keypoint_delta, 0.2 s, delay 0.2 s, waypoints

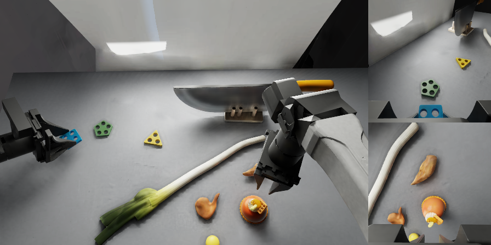R 171 612 181, 0 100 0, 91 0 -41, 23. L -298 679 332, 74 37 56, 60 0 -80, 37. Camera 736, 0 87 49, 100 0 0

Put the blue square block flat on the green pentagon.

R500500500503501498495501502 L532503525477502529522502469
